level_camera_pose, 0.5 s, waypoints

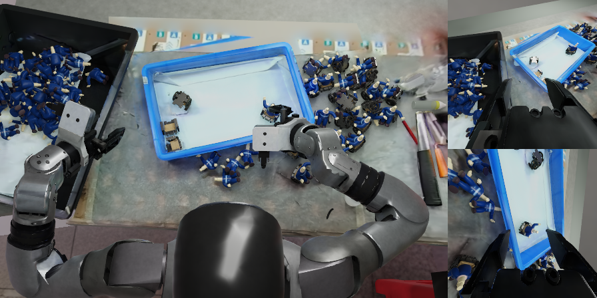R 98 794 319, -39 75 53, -2 -58 82, 59. L -228 719 288, 40 58 71, 88 -2 -48, 54. Camera 899, 0 95 31, 100 0 0
R524699330461575553498442582059 L443680322540558571588498452054

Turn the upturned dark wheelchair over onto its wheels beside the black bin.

R515688313441517579482402507060 L467698341533574558588498453054
